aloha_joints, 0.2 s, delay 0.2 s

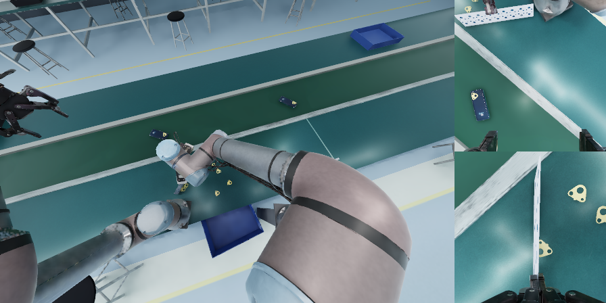R joints 144 -68 105 -133 -89 -105, 238 261 79, 4 10 -99, -34 -93 -10, 2. L joints 120 -102 86 -73 -90 -30, 271 612 438, 0 0 -100, -87 50 0, 88. Camera 61 5 778, 38 5 -92, 6 -100 -3
[2.091, -1.779, 1.496, -1.282, -1.574, -0.516, 1.00, 2.514, -1.182, 1.841, -2.330, -1.554, -1.834, 0.02]

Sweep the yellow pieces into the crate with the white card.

[2.091, -1.779, 1.496, -1.282, -1.574, -0.516, 1.00, 2.496, -1.217, 1.893, -2.343, -1.542, -1.967, 0.00]
